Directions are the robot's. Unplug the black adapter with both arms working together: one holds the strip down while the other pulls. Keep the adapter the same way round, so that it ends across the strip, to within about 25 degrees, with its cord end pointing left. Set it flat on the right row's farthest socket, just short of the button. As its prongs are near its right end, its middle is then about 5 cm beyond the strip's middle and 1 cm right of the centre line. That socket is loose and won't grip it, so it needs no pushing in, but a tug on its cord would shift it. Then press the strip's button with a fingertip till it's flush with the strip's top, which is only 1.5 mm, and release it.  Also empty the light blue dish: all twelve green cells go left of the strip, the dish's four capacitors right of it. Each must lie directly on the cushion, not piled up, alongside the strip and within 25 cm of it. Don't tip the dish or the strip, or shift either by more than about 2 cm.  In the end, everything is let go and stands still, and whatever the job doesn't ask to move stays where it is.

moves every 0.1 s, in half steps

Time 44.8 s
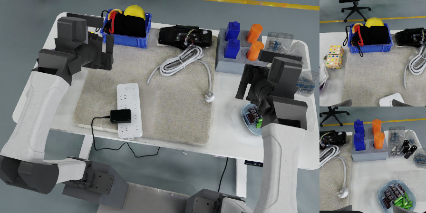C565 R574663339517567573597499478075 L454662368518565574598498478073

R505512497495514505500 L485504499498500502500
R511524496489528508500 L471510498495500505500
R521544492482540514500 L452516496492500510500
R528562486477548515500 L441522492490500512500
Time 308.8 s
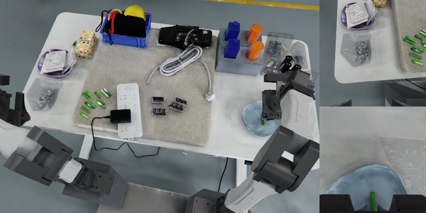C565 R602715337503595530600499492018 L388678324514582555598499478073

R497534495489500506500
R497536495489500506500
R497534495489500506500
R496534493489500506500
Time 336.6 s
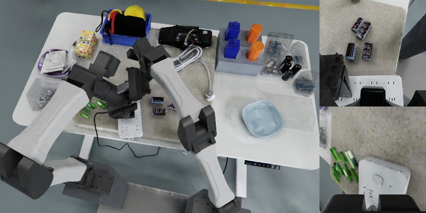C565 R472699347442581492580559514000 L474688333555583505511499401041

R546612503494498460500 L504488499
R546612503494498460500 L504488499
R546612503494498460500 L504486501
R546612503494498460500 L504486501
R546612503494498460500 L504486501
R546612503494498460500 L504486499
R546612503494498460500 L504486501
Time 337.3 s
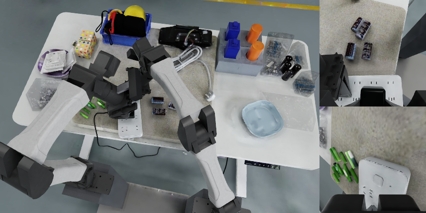C565 R472700347442581492580559514000 L474688333555583505511499401041

R546612503494498460500 L504488501
R546612503494498460500 L504490499
R546612503494498460500 L504490499
R546612503494498460500 L504490499
R546612503494498460500 L504490499
R546612503494498460500 L504490499
R546612503496498460500 L504490501
R546612503494498460500 L504490501
R546612503494498460500 L504490501
R546612503494498460500 L504490501
R546612503496498460500 L504490501
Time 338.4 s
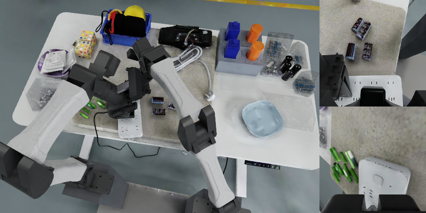C565 R472700347442581492580559514000 L474688333555583505511499401041

R546612503494498460500 L504492499
R546612503494498460500 L504496497
R546612503496498460500
R546612503494498460500
R546612503494498460500
R533584503498498470500
R520556506500500480500
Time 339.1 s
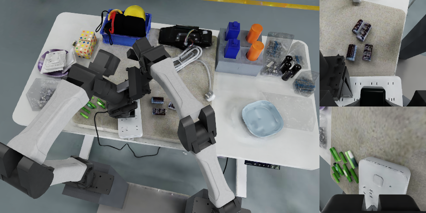C565 R472700347442581492580559514000 L474687333556583505511499401041

R520556506500500480500
R509528504502498489500
R499500504506498499500
R499500504506498499500
R509476506508498500500
R520452508513498501500
R541436512516502497500
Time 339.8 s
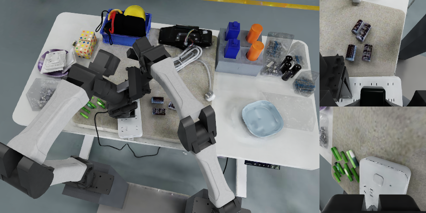C565 R472698346442581492579559515000 L475687333556583505511499401041

R562424514519506492500
R584428513520510486500
R603428513522514479500
R608428508524514477514 L501500514
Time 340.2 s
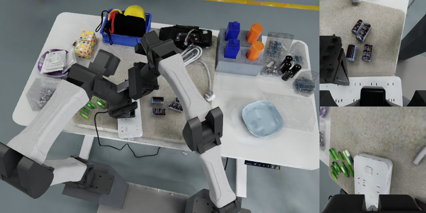C565 R481692348447585499584553513000 L475687333556583505511499401041

R609438502523514473509 L501500526
R607448496523514473518 L505500544
R607456494523514473505 L506504558
R607456494525514474519 L504504567
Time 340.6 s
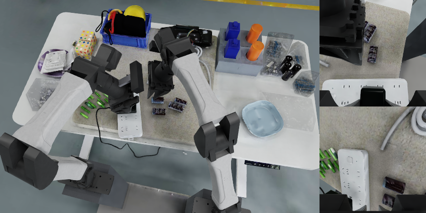C565 R496688346459591507591541509022 L475687338556583504512497401041

R605452503532514475509 L504504569
R603450505534514475517 L506504568504502499490
R604450507534514475509 L506506566
R603450505534514475517 L505512554
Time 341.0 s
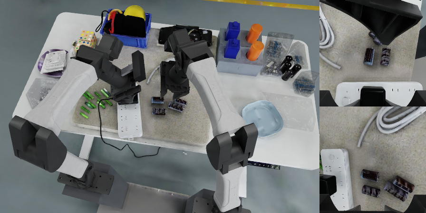C565 R510684344471594518596529506044 L476688347555583504513496401041

R603454505532514475510 L503516544
R577460507525510483506 L502514530506502499490
R569462506525508483509 L501514526508502498490
R562464505523506485511 L503516522508502498490
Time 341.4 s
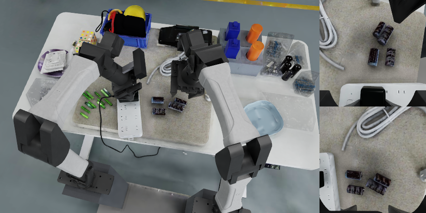C565 R520682344480594527598520502061 L477690350556583504513496401041

R564466501521506483506 L500520520506502499490
R556462503520506488500 L499522516
R550462504522508487512 L499526513
R543466501520508486512 L499526513
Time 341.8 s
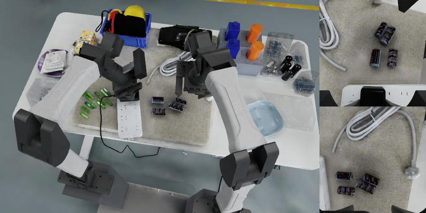C565 R526680344487594532599514500072 L477691351556583505513497401041

R539468500520506486506 L498528511
R537468502520506488500 L498524511
R529470504516506490500 L496526511
R524470505513504493500 L498528511
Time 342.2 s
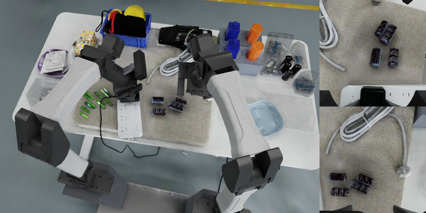C565 R529680343492593535600509498074 L477693351556583505513497401041

R518470507513502495500 L498530511
R515472505512502498500 L496530511
R513472505512502498500 L496524511
R513472503512502498500 L498520511
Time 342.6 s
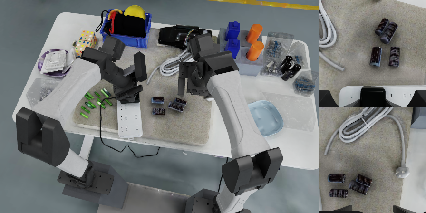C565 R530680344493593536600508498074 L477695351556583505513497401041

R515472503510500498500 L498516511
R513472501510500498500 L498516509
R513472501510500500500 L496516509
R513472501510500500500 L497516507
R513472501510500500500 L497516507
R513472501510500500500 L497516507
R513472501510500500500 L495516507
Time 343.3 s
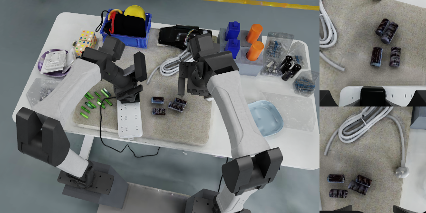C565 R530680344493593536600508498074 L477695351556583505513497401041

R513472501510500500500 L495516507
R511474502510500498500 L497512507
R506480501508500498500 L497510507
R502488502 L497510507
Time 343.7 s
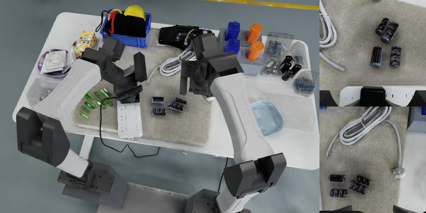C565 R531677343493592539600509498074 L477695351556583505512497401041

R503494504 L497510507
R503496504 L497510507
R501496504 L497510507
R501496504 L497510507
R501496504 L499510504
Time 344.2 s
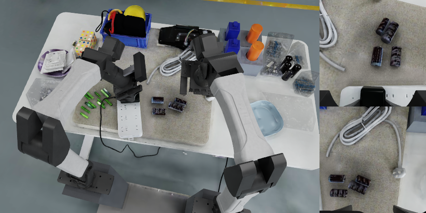C565 R531677343493592540600508498074 L477695352557582505512498401041

R501496504 L499510504
R501496504 L499510504
R501496504 L498508502
R501496504 L498508502
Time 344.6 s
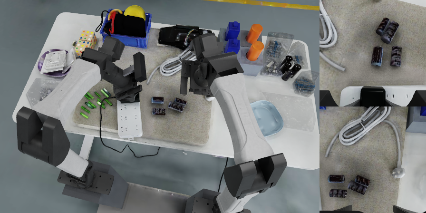C565 R532677344494592540600508497074 L477695352557582505512498401041

R500496502 L498508502
L498508502
L498508502
L498508502
L498508502500500502518
L498506502500500502518
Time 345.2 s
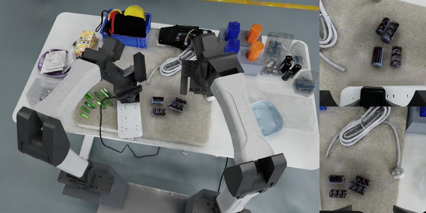C565 R532677344494591540600508498074 L477696352557582505512498401048

L498506502500500502517
hold
L495494497
L495492495
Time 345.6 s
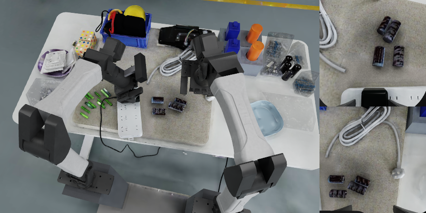C565 R532677344494591540600508498074 L477697353557582505511499401058

L495494495
L497494495
L496478493504498499500
L496464491511498496500
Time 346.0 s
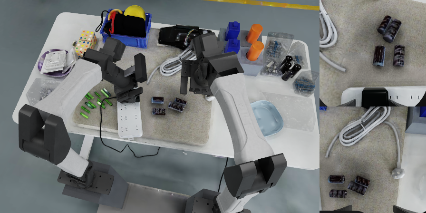C565 R532677344494591540600508498074 L477697353556582505511499401058

L496446489517500494500
L495434487521500492500
L494434493519500492495
L491442498515500493495
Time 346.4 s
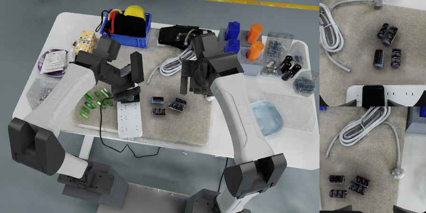C565 R532677344494591540600508498074 L476690352559580513511508401053

L489460508505504497480
L489468517500508498484
L494476511497508496491
L498490509491510498491
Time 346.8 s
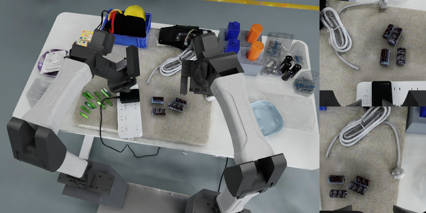C565 R532677344494591540600508498074 L474686356559579514510510401031

L498496500489510498480
L499492506489510498491
L500488502493508497509
L500488502493508495481
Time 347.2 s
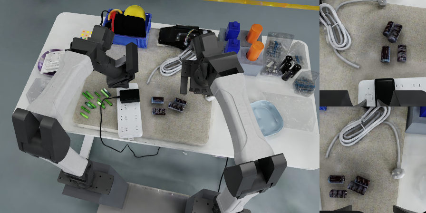C565 R532677344494591540600508498074 L473687358559580509507506400012

L500490500491508496481
L501490506491508496494
L501490506491506498500
L504490499493506497500
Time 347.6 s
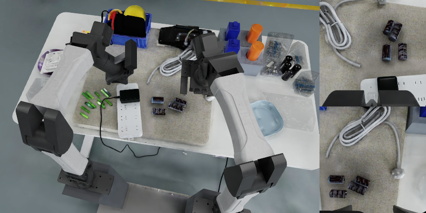C565 R532677344494591540600508498074 L472688360559581505505503400000

L505488493495504497500
L506488491497504496500
L507488493
L507486496
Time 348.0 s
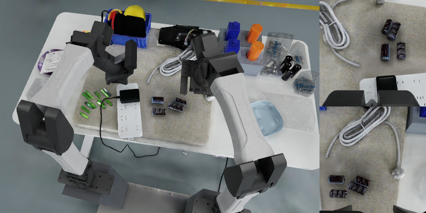C565 R532677344494591540600508498074 L471688359558581504504502400000

L507486496
L507486496
L507488496
L507488496
L507488496
L507488496
L507488496
L508488498
L506490499
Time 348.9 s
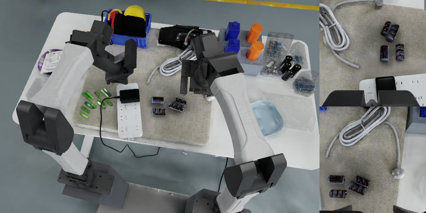C565 R532677344494591540600508498074 L472686359560580503503502400000

L504496499
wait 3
L500506500
L500510500496500501500
L500520502492500502500
L500528502490500502500
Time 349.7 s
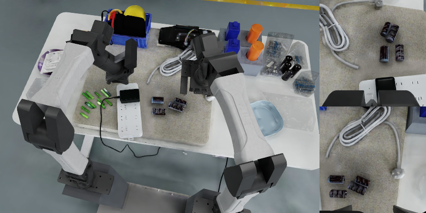C565 R532677344494591540600508498074 L472687359560580502503501400000

L501532504488500502500
L501530504490498502500
L500530502490498502500
L498530502490498502500
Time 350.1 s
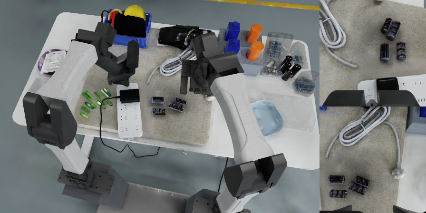C565 R532677344494591540600508498074 L473692360559581497503494400000

L498532502488500502500
L498536502488500502500
L498532502488498502500
L498526502492498502500
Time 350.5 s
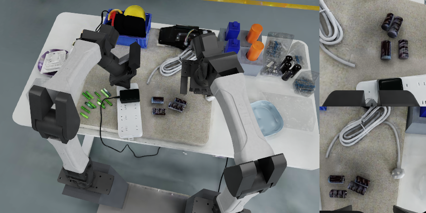C565 R532677344494591540600508498074 L473697360558581492503488401000

L496522501493498504500
L494524499493498506500
L487532495492498510500
L480538494490500512500
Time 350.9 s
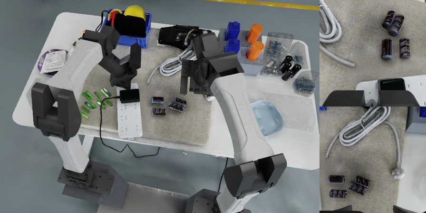C565 R532677344494591540600508498074 L473699360557581490503486401000

L478542490491500514500
L473548489489500517500
L471550488488500519500
L469554486486500521500
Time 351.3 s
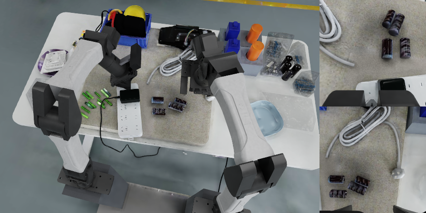C565 R532677344494591540600508498074 L473699360557581490503486401000

L466556483486498521500
L463560481484500524500
L461566479483500526500
L461566479483500526500
L461564479483500526500
L461564479483500526500
L461564479483500526500
L461564479483500526500
L461564479483500526500
L461564479483500526500
L461564479483500526500
L461564479483500526500
L457568478481500528500
L454574477482500530500
L452578475480500533500
L450578476480500533500
L450578476480500533500
L452578475480500533500
L452578475480500533500
L452578475480500533500
L452578475480500533500
L450578476480500533500
L450578476480500533500
L452578475480500533500
L463554481486498523500
L477530486491498514500
L488508492497498505500
L502486498504498497500
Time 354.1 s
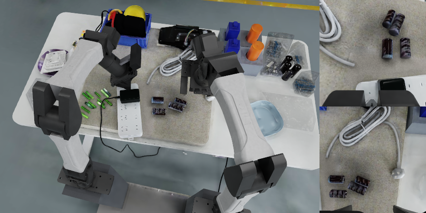C565 R532677344494591540600508498074 L473700360557581489503485401000

L489494496499498504500
L474502493494500511500
L475476499498500509500
L478454503499498506500
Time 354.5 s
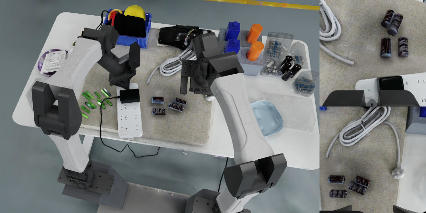C565 R532677344494591540600508498074 L472698360557582488503484401000

L484434510502498502500
L487424507504500499500
L469436496506496501514
L450452486509492502510
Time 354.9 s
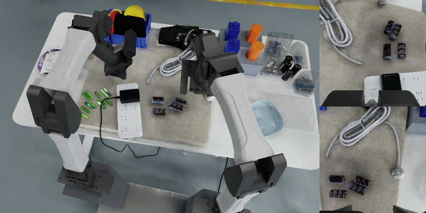C565 R532677344494591540600508498074 L469686364558581494505490401007

L432464475511488506522
L423458473516486507509
L419456472520486510521
L417462474521486514511
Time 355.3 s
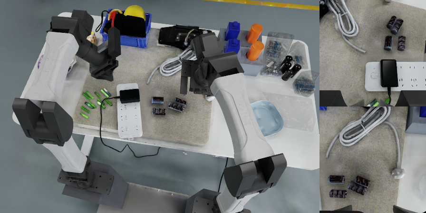C565 R532676344494591540600508498074 L458679361557582505513497401032

L417472476520486516520
L422476477516486517511
L441484484513490514508
L450486484511490514511
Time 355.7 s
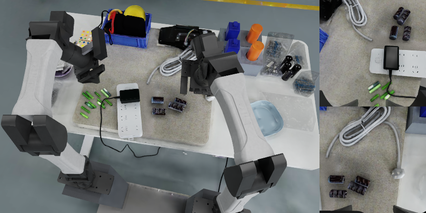C565 R532676344494591540600508498074 L448675360553584516520506402050

L456490483509492512511
L456488485509492512507
L460488486509492512500
L466490485508494511500
